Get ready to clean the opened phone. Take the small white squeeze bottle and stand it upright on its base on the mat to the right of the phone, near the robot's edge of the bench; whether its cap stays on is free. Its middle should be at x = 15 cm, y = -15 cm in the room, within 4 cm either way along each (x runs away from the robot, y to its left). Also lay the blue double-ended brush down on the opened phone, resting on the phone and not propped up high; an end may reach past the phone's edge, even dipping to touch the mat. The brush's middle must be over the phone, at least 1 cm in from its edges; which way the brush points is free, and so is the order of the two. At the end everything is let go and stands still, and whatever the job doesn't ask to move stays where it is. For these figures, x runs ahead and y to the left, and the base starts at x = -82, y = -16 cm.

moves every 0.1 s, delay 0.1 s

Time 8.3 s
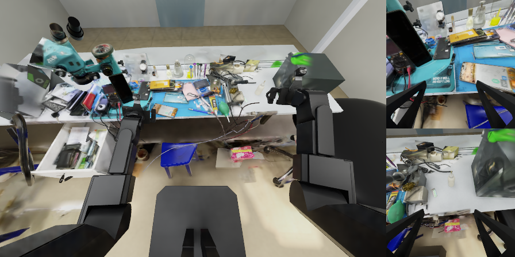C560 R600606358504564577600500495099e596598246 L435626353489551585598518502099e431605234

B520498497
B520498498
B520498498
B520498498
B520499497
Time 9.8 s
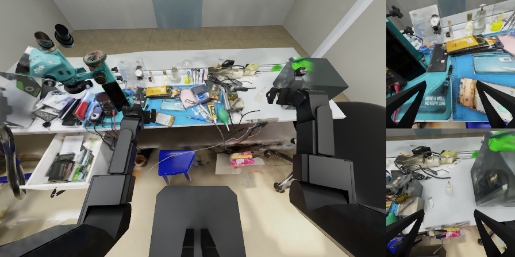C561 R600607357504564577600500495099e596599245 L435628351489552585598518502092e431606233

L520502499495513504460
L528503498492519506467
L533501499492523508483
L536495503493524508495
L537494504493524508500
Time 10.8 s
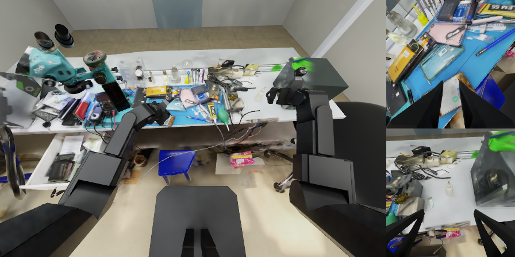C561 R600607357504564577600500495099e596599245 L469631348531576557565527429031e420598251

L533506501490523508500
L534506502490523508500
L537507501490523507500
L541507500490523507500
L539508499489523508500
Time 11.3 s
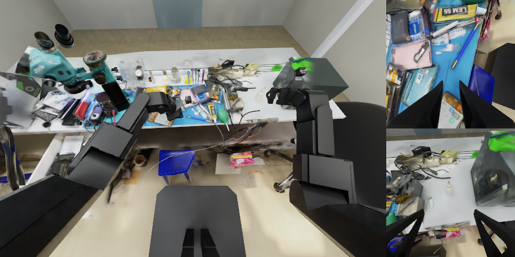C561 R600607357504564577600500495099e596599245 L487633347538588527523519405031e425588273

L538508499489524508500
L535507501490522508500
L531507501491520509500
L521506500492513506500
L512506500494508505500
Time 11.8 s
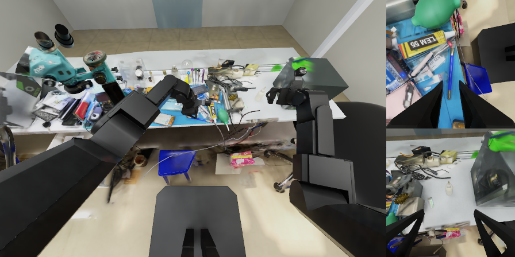C561 R600607357504564577600500495099e596599245 L506635346534594498482504402031e441575294

L501506499497503504500
L496505500498500503500
Le499496503
L497502501
L497500502
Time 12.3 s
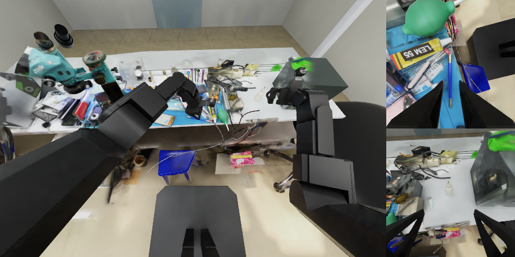C561 R600607357504564577600500495099e596599245 L509636345530595492476499403031e447570299

L496499503
L497500502
L498500502
L498500501
hold
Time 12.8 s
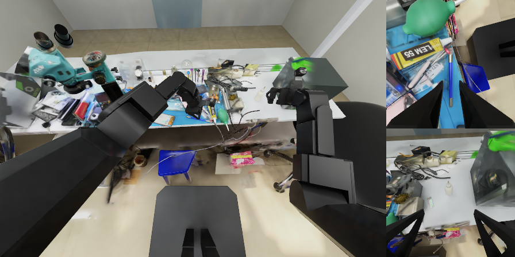C561 R600607357504564577600500495099e596599245 L509636345530595492476499403031e447569299

hold
hold
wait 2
L500503499
L500506500
L499508500
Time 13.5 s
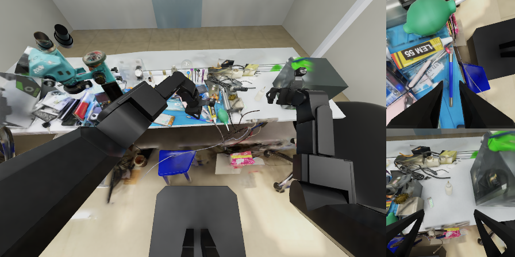C561 R600607357504564577600500495099e596599245 L508637345530595492476500403031e447569299

L499508500
L501506501
L501506501
L501506501
L502507500
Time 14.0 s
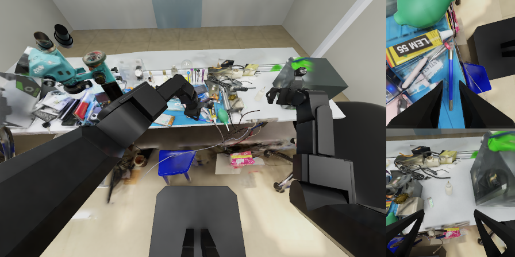C561 R600607357504564577600500495099e596599245 L507641346530595492477499403031e448568300

L504505499
L505504499e504494504
L506505500e504494504
L502505500
L503506500
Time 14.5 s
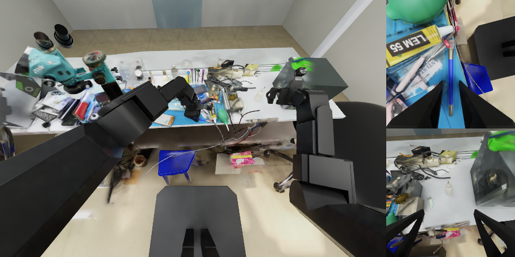C561 R600607357504564577600500495099e596599245 L507643346530595492477499403031e449566301

L500500500
L500500500500500500500
hold
hold
L501500499
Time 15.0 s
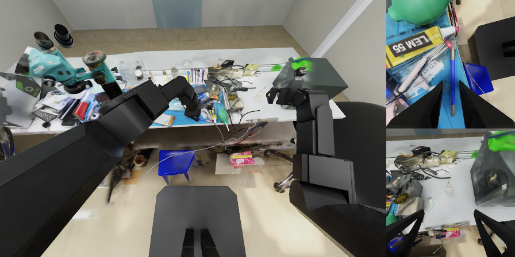C561 R600607357504564577600500495099e596599245 L507643347530595492476500403031e450565301

L501499499
L501498499500500500468
L501498500500500499468
L503498500500500498482
L503498500500501499495
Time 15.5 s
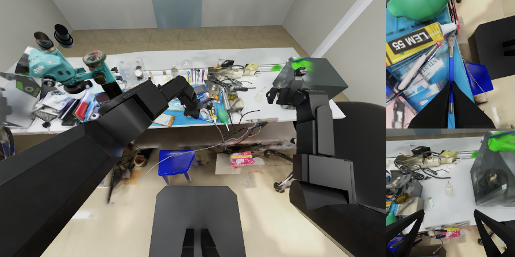C561 R600607357504564577600500495099e596599245 L506643347529595493477500403005e449565301

L503498499500501499495
L502499499500500500495
L503492499
L504484500
L504476501
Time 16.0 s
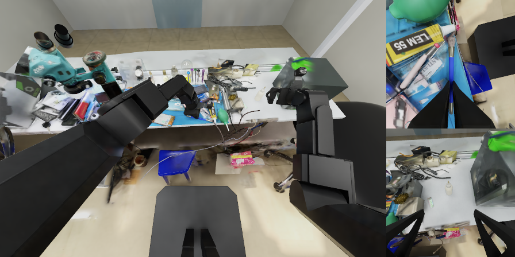C561 R600607357504564577600500495099e596599245 L506641347529595492477499403005e449565301

L502473501
L503483501
L503496499e496498501
L501502497e498498501
L497502498
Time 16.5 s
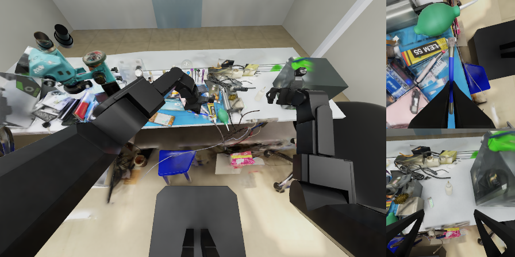C561 R600607357504564577600500495099e596599245 L508633347531595493477500403005e446566301

hold
hold
hold
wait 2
L493499500
L486497500
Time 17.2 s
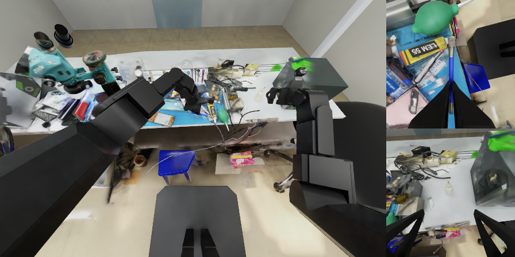C561 R600607357504564577600500495099e596599245 L507633347530595493477500403005e444566300

L468493500
L456490500
L441494500
L434498498e449485491
L430501498e450479491
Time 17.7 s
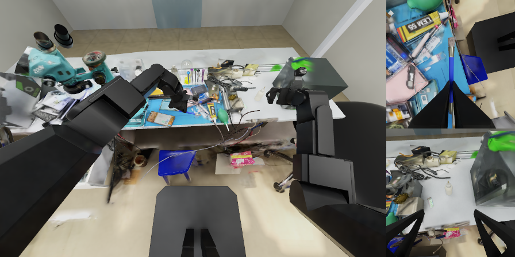C561 R600607357504564577600500495099e596599245 L487629347532595493477500403005e430564297

L426502498501501503495
L442499504
L455502503
L477515500
L493523500e506493507
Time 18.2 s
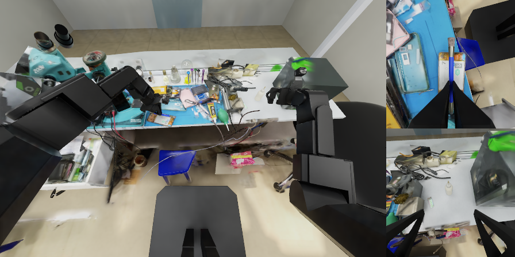C561 R600607357504564577600500495099e596599245 L456633345531595493477501403005e412556293

L502521500e511496509
L499517500
L500507504
L499503503
L501500503
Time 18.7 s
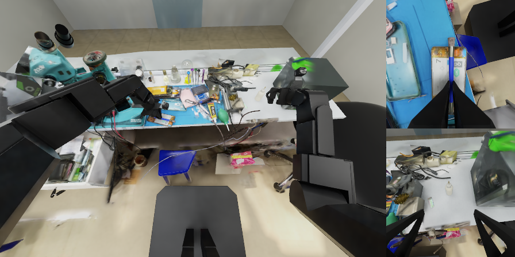C561 R600607357504564577600500495099e596599245 L456641345530595493476500403005e414555295

L501500503
L502500503
L501499503
L501499502
hold
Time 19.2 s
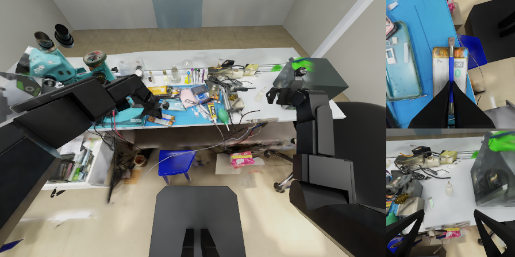C561 R600607357504564577600500495099e596599245 L456640345530595493476500403005e414555295

hold
hold
hold
L500501500500500501519
L500501500500500501519
L501500500500500500515
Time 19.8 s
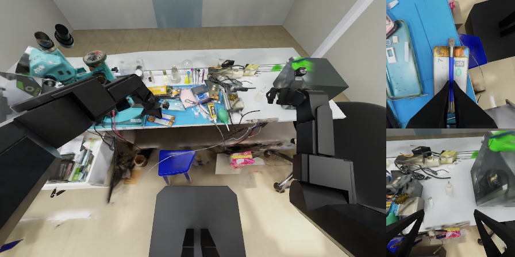C561 R600607357504564577600500495099e596599245 L456641346529595493476500403014e415555295

hold
hold
hold
hold
R500504504500500500463 L499493499
R500507507500500500463 L497486500
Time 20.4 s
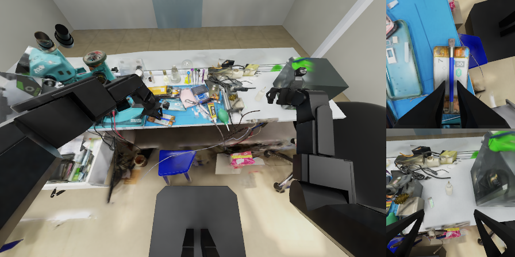C561 R600607357504564577600500495092e596599246 L456640345529595493477500403022e414555295

R499516515499500500477 L493469497
R498520523 L486454493
R495525527 L478453484503501498500
R494529527 L476461474503501498500e454480472
R491531526 L482475476502502500500e465478479
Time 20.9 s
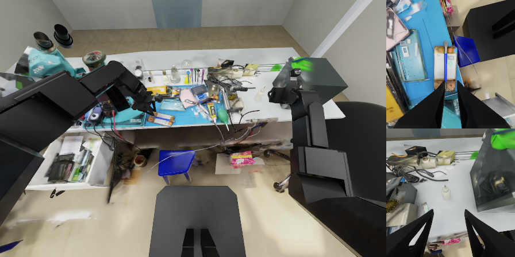C561 R602614366505563578600499494061e596597251 L451623341532595493479500402022e404551289

R490531525497499501500 L482490478501504504500
R491524519 L499493491
R491517513 L505495496501503499500
R493510507 L502498498e499491503
R492506504 L501498499e498490502
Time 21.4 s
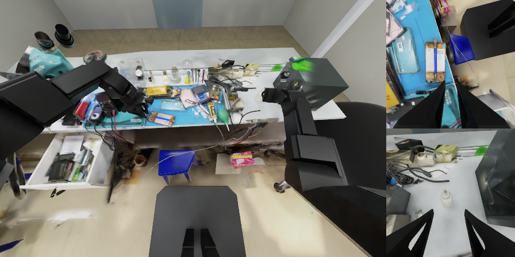C561 R602623374505564577600500494061e595595259 L445620334530595493478500403022e395546283

R491502503 L499497498
R491500504 L500498498
R491500504
R493501503
R497501501
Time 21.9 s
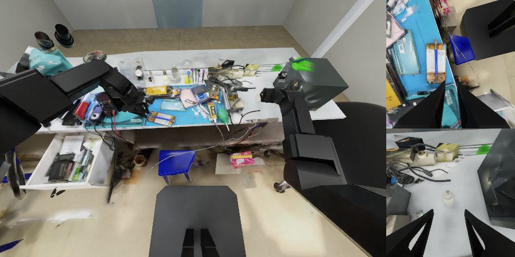C561 R600624375504564576600500494061e594594260 L446619335530595493476500403022e395545284

hold
hold
hold
hold
hold
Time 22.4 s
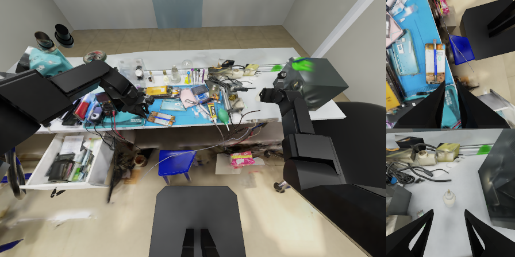C561 R600624375504565576600500495061e594594261 L446620334530595493476500403022e395544284

R500505506
R500510511
R499514514
R499515514
R500516512
R501516511
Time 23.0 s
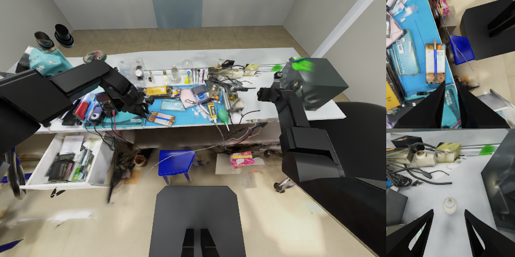C561 R600628381504564577600500495061e593592266 L446619334530595493476500403022e395544284

R501513508
R501511507
R501508505
R500507504
R500504503
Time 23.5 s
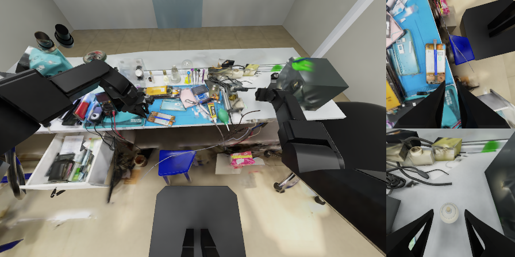C561 R600633385504564577600500495061e593588272 L446619334530595493476500403022e395544284

R500503502
R500501502501499500465
R500500501501499500466
R502500500500500500479
R502499500500500500493
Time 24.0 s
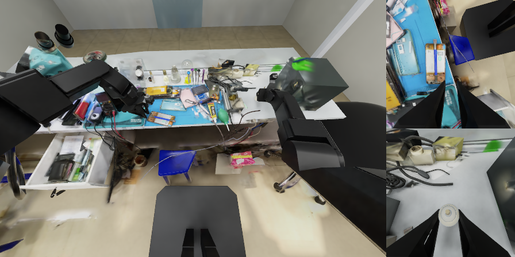C561 R600634386503564577600500496034e593587273 L446619334530595493476500403022e395544284

R502499500500500500493
R502499500500500500493
R502495500
R502491500
R501485498501500500466
R502478497
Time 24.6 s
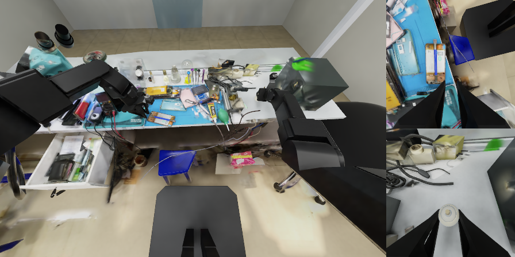C561 R599634386503565576600500496034e593587273 L446619334530595493476500403022e395544284

R502470495
R504472488
R506472485
R507470484502502500490
R508479490503502500490
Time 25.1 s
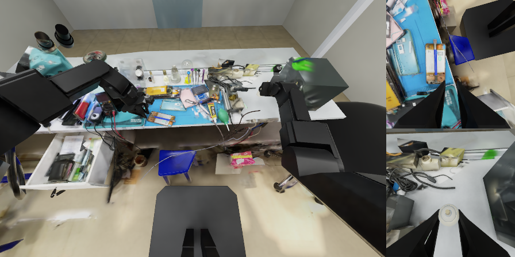C561 R597621383502566575600500497034e593590269 L446619334530595493476500403022e395544284

R507488495504501500490
R507499495
R508501495
R508501495
R508501495
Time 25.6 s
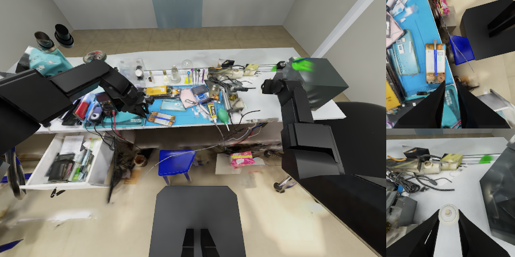C561 R597617382503564577600499497034e593591267 L446619334530595493476500403022e395544284

R506501496
R503500498
hold
hold
hold
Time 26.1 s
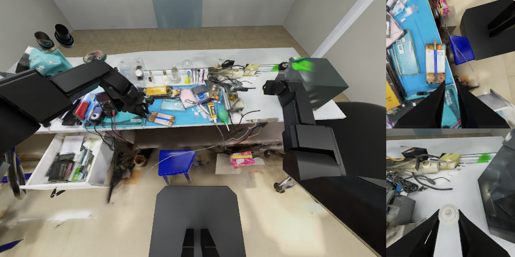C561 R599617381503564577600500496034e594591266 L446619334530595493476500403022e395544284

hold
R499496496
R498492493499499500490
R496481484500498500490
R495472477501497500490
R489462466502495499490
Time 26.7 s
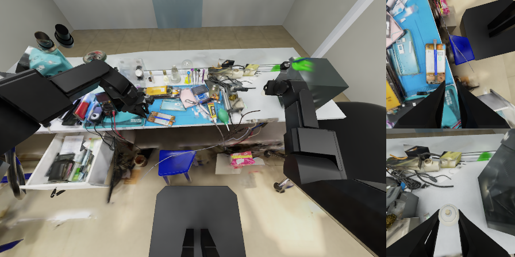C561 R598614376502566575600501497034e595593262 L446619334530595493476500403022e395544284

R484457458502494499490
R473463452504491499490
R465474449505490499490
R456489449502489499490
R449494452502489500490
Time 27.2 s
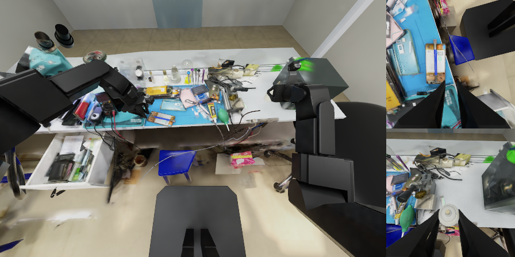C561 R589601356493565575600500509034e596599246 L446619334530595493476500403022e395544284

R435495469502487501490
R424499480501484501490
R420503493501484501490
R423505499501485501490
R423512504500485501490
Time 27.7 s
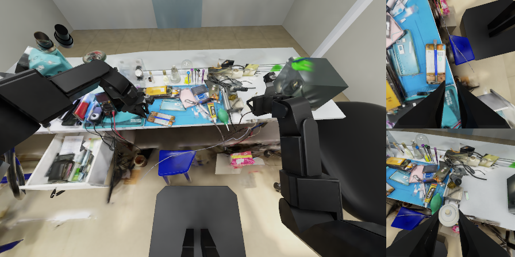C561 R558601340476565572595500532034e587605237 L446619334530595493476500403022e395544284

R425516508500485500490
R426520512499485500490
R427521515499486500490
R427523515498486500490
R427524514498486500490
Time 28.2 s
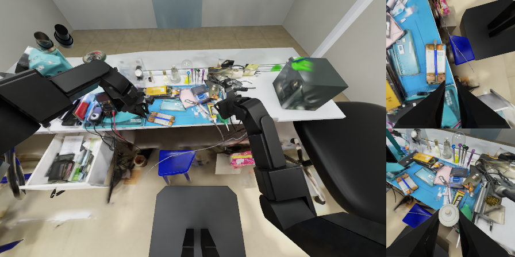C561 R525609343459564565584500554034e576606245 L446619334530595493476500403022e395544284

R436524512499486499490
R443525510498486499490
R459529508498492498490
R468532507499497498490
R477530501e494497510
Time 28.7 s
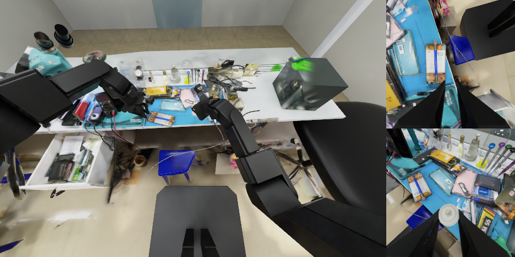C561 R501621348448563557574500567034e567605255 L446619334530595493476500403022e395544284

R483528500498498498490e499496510
R489518501
R496514504
R497511504
R497511503
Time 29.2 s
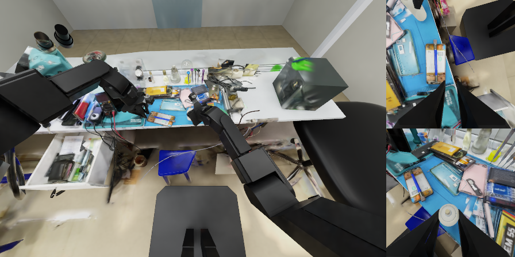C561 R496631347447564556573502568034e566604256 L446619334530595493476500403022e395544284

R497506503
R498502504
R497500504501499498533e503496508
R497500504501499498533
R497500503500498498529
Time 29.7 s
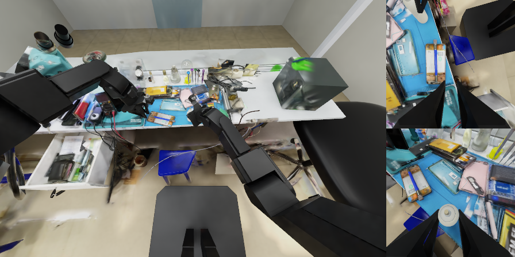C561 R496633347447564556574501568047e566604257 L446619334530595493476500403022e395544284

R497500502500499499509
R497500502
R497501500
hold
R502495498
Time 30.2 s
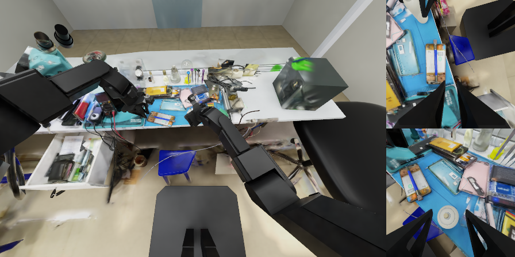C561 R495634348448565555573501568065e567604258 L446619334530595493476500403022e395544284

R505492494
R514481486
R521473479
R525472473
R526472473
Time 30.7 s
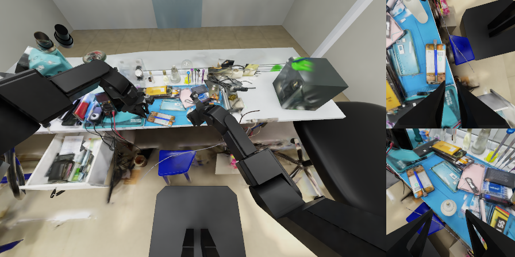C561 R500626343448566554572500569065e570604255 L446619334530595493476500403022e395544284

R520476481
R515481489502501501500
R508492493
R506497496
R505502496
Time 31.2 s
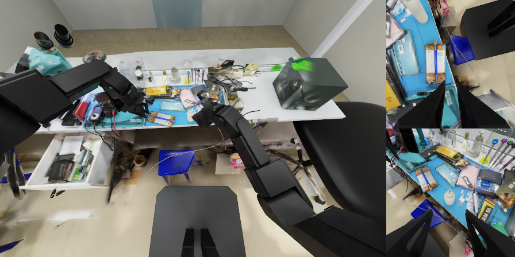C561 R505618337448565555572499569065e575605249 L446619334530595493476500403022e395544284

R505502496
R505502497
R505502497
R504502498
R503501499
hold
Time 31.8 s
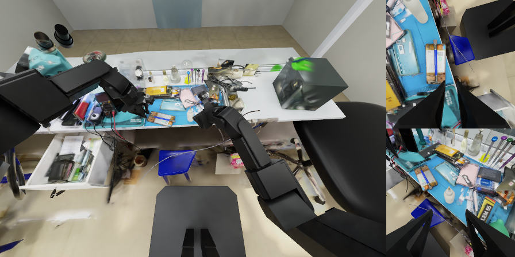C561 R506619336448565555573500569065e576606248 L446619334530595493476500403022e395544284

hold
hold
hold
hold
hold
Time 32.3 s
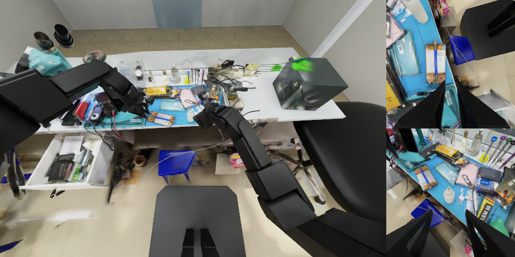C561 R507619336448565555573500569065e576606247 L446619334530595493476500403022e395544284

hold
hold
hold
hold
hold
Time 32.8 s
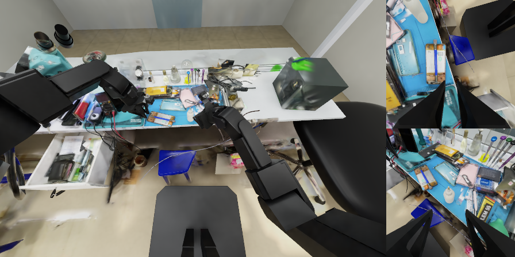C561 R507619336448565555573500569065e576606247 L446619334530595493476500403022e395544284

hold
hold
hold
hold
hold
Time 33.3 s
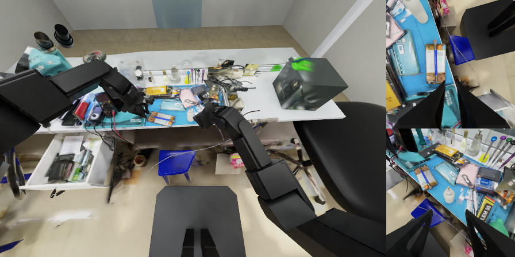C561 R507619336448565555573500569065e576606247 L446619334530595493476500403022e395544284

done
